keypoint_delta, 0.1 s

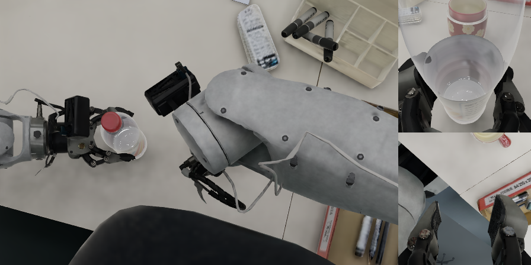R 35 729 109, 0 100 0, 81 0 59, 59. L -130 913 173, 98 19 6, 6 0 -100, 68. Camera 1018, 0 98 19, 100 0 0

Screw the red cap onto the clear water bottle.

R533498488495500500505500501 L477500507499502515501502485
